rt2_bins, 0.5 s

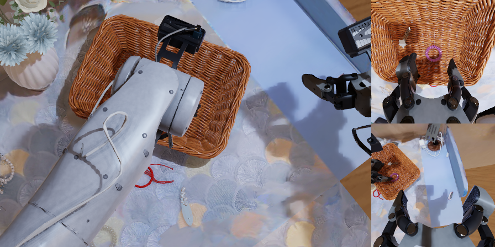R 463 -240 209, 82 12 -55, 14 -99 0, 121. L 527 7 81, 30 -13 -94, -63 -78 -9, 63. Camera 234 76 916, 28 -9 -96, -31 -95 0

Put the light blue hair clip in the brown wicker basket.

0 128 128 128 128 128 128 0 128 128 131 128 128 128 120
